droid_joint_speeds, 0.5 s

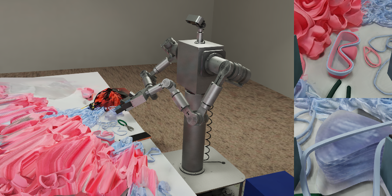R joints 135 -68 -13 94 -17 -86 -67, 481 -293 77, 85 -17 -50, -20 -98 0, 55. L joints -113 -99 151 -109 15 79 -32, 514 73 258, 73 -44 -53, -52 -86 -1, 59. Camera 938 1617 883, -32 -88 -34, -94 34 0

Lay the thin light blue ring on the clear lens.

[0.07, -0.01, 0.04, 0.13, 0.07, -0.07, -0.12, 0.37, 0.00, 0.00, 0.00, 0.00, 0.00, 0.00, 0.00, 0.27]
